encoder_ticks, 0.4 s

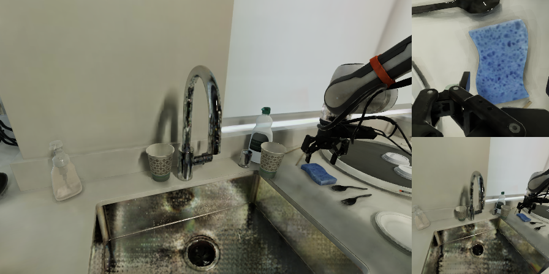R joints -1 12 -7 -124 2 137 15, 555 -79 52, -1 0 -100, 42 91 -1, 88. Camera 140 570 416, 83 -37 -41, -38 -92 6
2034,2187,1969,640,2065,3602,2214,88

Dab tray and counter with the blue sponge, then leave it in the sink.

2030,2231,1972,621,2078,3665,2207,88
